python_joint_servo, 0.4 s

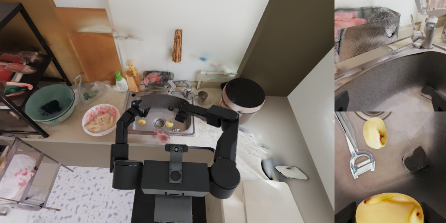R joints -76 18 104 -69 -66 12 54, 534 -48 9, 24 11 -96, 93 -30 20, 66. L joints 22 -19 3 81 29 -40 -27, 558 210 121, 80 -59 -15, -59 -80 -1, 87. Camera -183 35 1170, 55 1 -84, 4 -100 1
right.servo_j([-1.319, 0.308, 1.823, -1.207, -1.144, 0.203, 0.941])
right.gripper.move(0.066)
left.servo_j([0.382, -0.334, 0.047, 1.419, 0.506, -0.707, -0.474])
left.gripper.move(0.087)

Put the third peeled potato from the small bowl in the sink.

right.servo_j([-1.116, 0.097, 1.883, -0.739, -1.007, 0.188, 0.712])
right.gripper.move(0.026)
left.servo_j([0.386, -0.334, 0.047, 1.418, 0.509, -0.707, -0.475])
left.gripper.move(0.088)
